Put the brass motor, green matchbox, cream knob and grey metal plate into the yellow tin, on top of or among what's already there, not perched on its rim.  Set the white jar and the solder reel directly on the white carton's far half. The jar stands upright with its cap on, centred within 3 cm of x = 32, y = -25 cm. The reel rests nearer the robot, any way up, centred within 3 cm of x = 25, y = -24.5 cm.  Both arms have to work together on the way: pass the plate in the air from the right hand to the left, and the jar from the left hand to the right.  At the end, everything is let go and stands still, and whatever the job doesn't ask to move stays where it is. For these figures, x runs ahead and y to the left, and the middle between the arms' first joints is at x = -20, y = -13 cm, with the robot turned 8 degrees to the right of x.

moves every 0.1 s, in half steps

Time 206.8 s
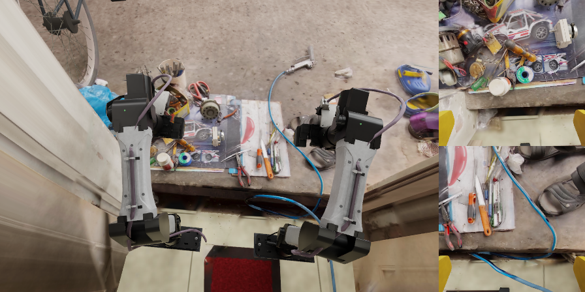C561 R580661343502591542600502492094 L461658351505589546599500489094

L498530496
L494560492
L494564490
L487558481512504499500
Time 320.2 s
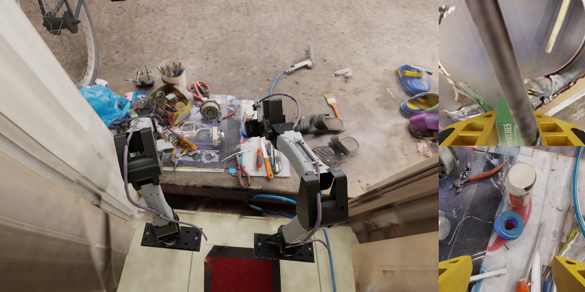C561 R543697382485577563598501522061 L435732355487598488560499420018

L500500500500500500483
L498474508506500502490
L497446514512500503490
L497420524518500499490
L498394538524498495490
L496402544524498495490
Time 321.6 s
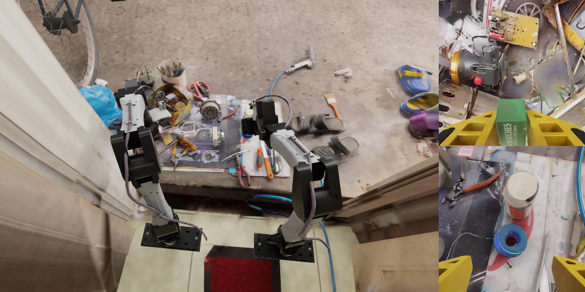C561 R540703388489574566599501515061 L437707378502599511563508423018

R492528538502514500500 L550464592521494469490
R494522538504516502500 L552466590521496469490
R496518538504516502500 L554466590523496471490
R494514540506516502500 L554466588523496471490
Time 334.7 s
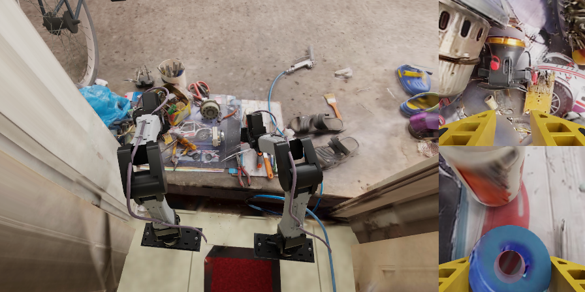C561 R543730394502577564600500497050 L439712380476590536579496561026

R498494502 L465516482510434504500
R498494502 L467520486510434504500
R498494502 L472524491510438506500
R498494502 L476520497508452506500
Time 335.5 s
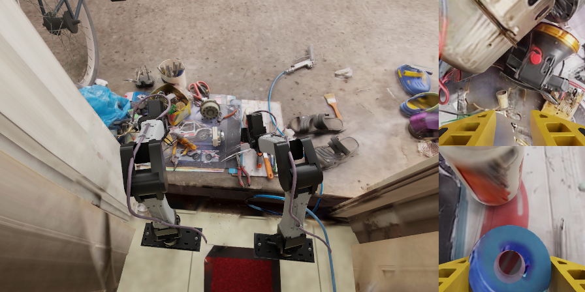C561 R543730393502577564600500497050 L437719376466589529552492585026

R498494504 L484524501498492508500
R498494504 L484524501498494508500
R498494504 L484522501498494508500
R498496504 L484518503498496508500
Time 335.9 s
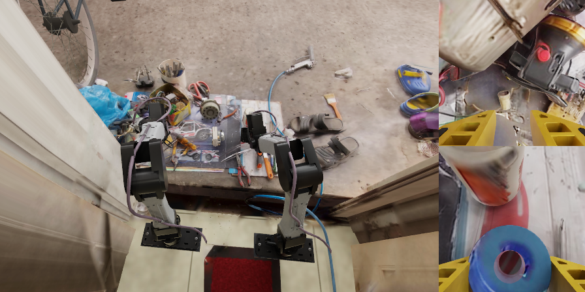C561 R543730393502577564600500497050 L437722375466589529551492586026

R498496502 L484512505498496508500
R498496502 L484508505498496508500
R498496502 L484506507500496508500
R498498502 L484506507500496508500
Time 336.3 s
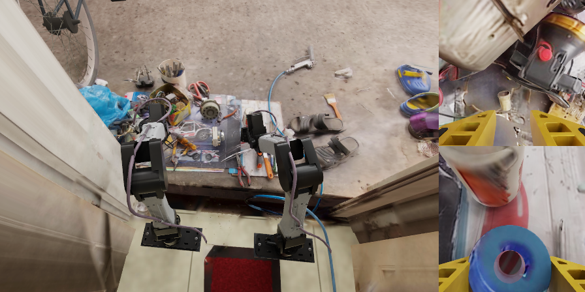C561 R543730393502577564600500497050 L437723375466589529551492586026

L484506505498496508500
L484506505498496508500
L484504505498496508500
L484506505498496508500
L484506505498496508500
L484506505498496508500
L484506505498496508500
L484506505498496508500
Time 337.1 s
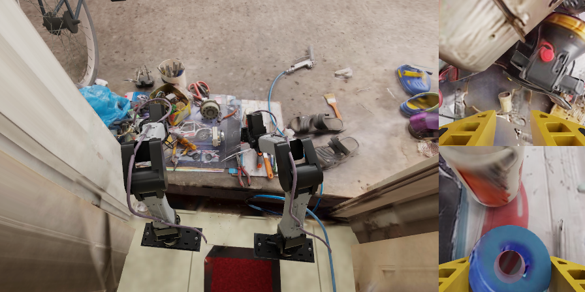C561 R543730393502577564600500497050 L437723375465589528551493586026

L486502505498496506500
L488498505500496506500
L492494508
L494492508
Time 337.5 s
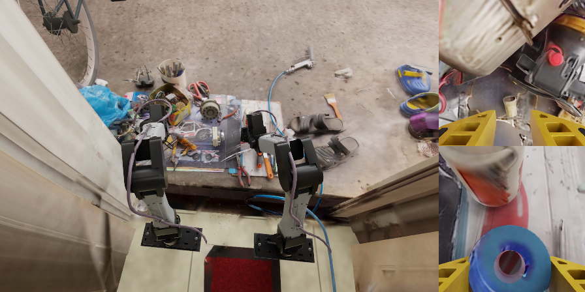C561 R543730393502577564600500497050 L436724374463589527550495586026

L496494508
L496492508
L496492510
L496494510
L496494510
L496492510
L498492510
L496492510
L496492510
R494498502 L498498510502496500500
R488498503 L500504510500494498500
R486498505 L503508512500494498500
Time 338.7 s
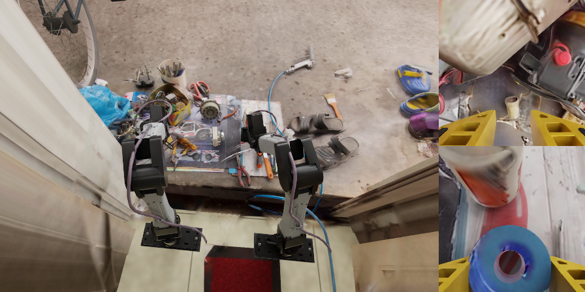C561 R543730394503577564600499497050 L436726374462589525549496587026

R484498505 L503502514500494500500
R484498505 L501500514500494500500
R486500503 L499500512
R488502503 L496502510500496500500
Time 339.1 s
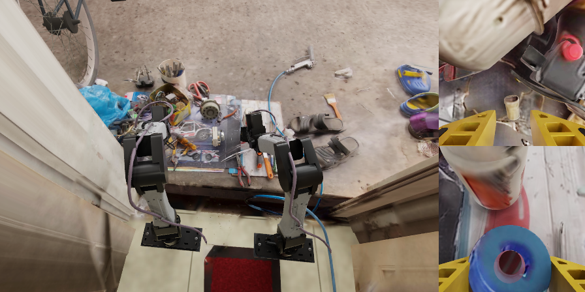C561 R542729394503576565600499497050 L436729374463590522547498588026

R490502502 L498498510
R490504500 L498500510498498500500
R492506498 L498502510
R494506498 L498504510498500500500
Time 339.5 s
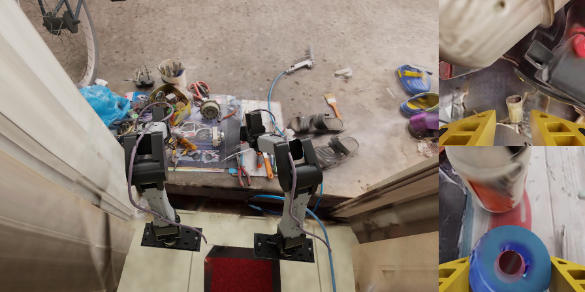C561 R542728394503576565600499497050 L436731373463591520547500588026

R494506498 L498498510
R494506498 L498500510
R494506498 L498502510500500500500
R494506498 L498508508498500500500
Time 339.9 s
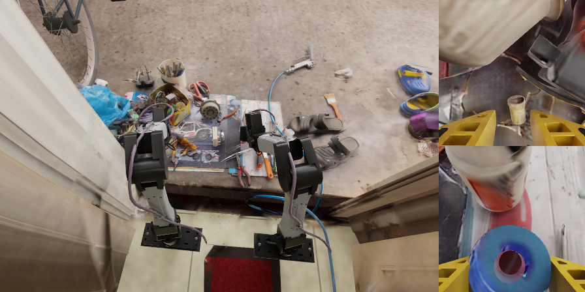C561 R542728394503576565600499497050 L436732373463591518547501588026

R494506500 L498504508
R496506500 L498500510
R500500500500500500490 L500500500
R500500500
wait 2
R500504500 L498500504498496496500
R500508498 L496498510494492492500
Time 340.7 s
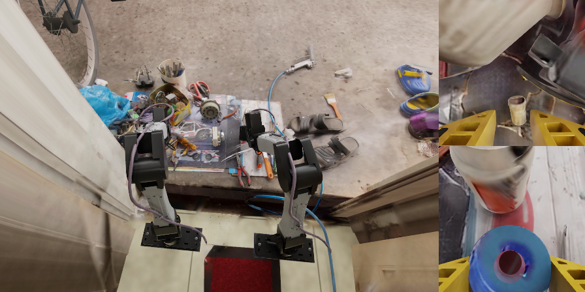C561 R541728395502576565600500497050 L436732373463591517546502589026

R500512498498500500490 L497498512496492494500
R500516496496500498490 L501498514500494494500
R502520496 L502498510
R502524496 L502498508
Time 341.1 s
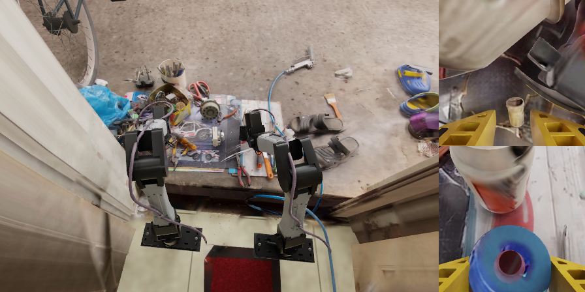C561 R541728395502576565600500497050 L436732373463592515544504589026

R502528494494500498490 L502498508
R502532494492500498490 L502498508
R502534494492500498490 L502498508
R502532494492500498490 L502498508
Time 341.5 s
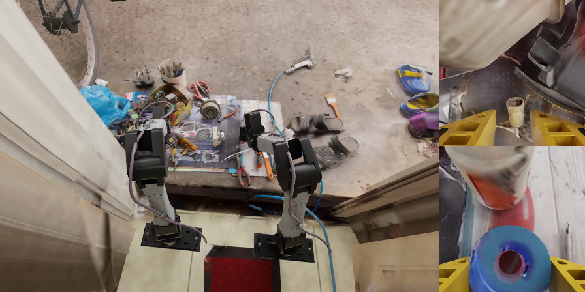C561 R541730394503577564600499497050 L436732373464592514544504590026

R502532494494500498490 L502498508
R500500500500500500490 L500500500500500500500
L500500500
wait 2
L500504498
L500510496496500500500
L500514494
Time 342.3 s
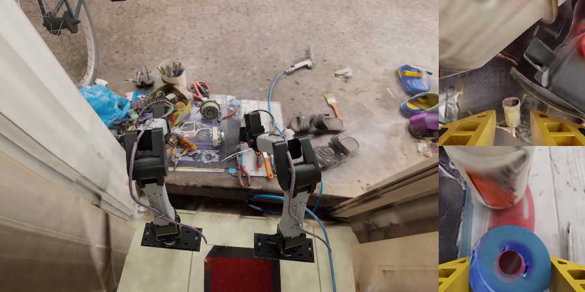C561 R541730394503577564600499497050 L437732374464592514544503590026

L500520494494500500500
L500500500500500500500
hold
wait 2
L500502500500500500475
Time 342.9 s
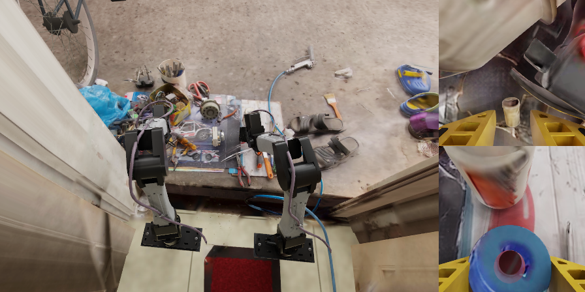C561 R541730394503577564600499497050 L437732374464592514544503590018

L500502500500500500475
L500500500500500500492
L500500500500500500492
L500500500500500500492
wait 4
R500500500500500500515
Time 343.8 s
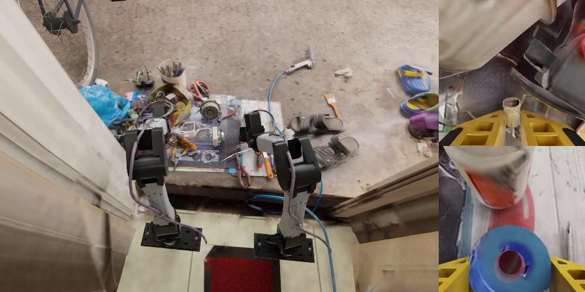C561 R541730394503577564600499497051 L437732374464592514544503590010

R500500500500500500515
R500500500500500500513
hold
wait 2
R498472500504500502500 L498472502506500502492
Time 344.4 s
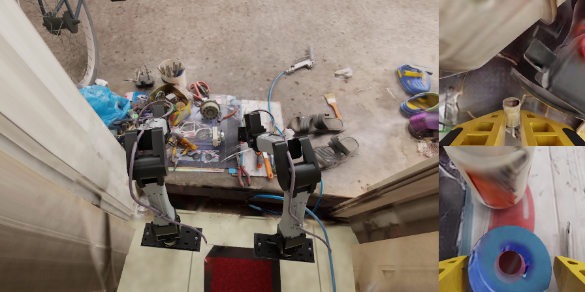C561 R542730394503577564600499497064 L437732374464592514544503590010

R498442500508500502500 L496444504512500501492
R499410484508498502500 L494416500510510504492
R499384474508496502500 L492390502510522506492
R504368464506490502500 L495382520510536510492
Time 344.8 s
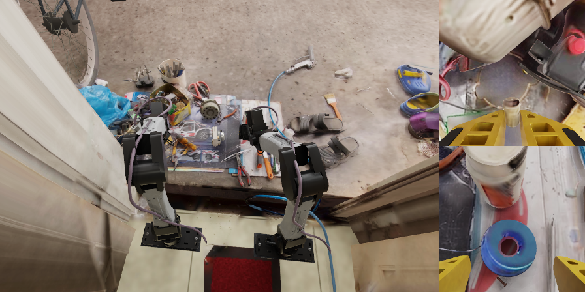C561 R542719390503577563600499497064 L437724372465592516548503588010

R508366460502486502500 L502386536507546512492
R504374464504484504500 L510404550501554512492
R501384468508484504500 L519416557499558512492
R499428480508486504500 L525428567499558512492
